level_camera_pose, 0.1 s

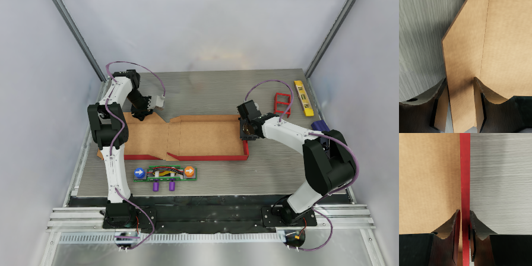R 193 811 447, 1 88 48, 100 -1 -1, 8. L -289 825 577, 25 97 -1, 0 -1 -100, 31. Camera 853, -1 87 50, 100 2 0
R548703362501588548600499499008 L428706394525597499500499400031

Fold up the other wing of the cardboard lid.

R548703362501588548600499499000 L428701391525597499500499400012
